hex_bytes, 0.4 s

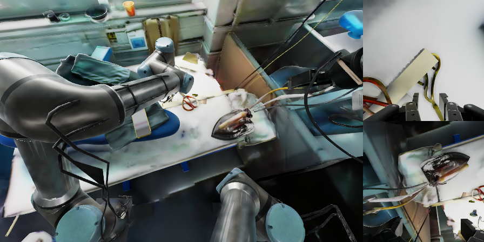R 368 348 303, -1 89 45, -100 0 -1, 87. L -69 695 554, 0 100 0, -85 0 52, 35. Camera 751, -1 88 47, 100 1 0

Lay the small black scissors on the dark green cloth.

8008008008008008000078097FB7E98007FD80D989
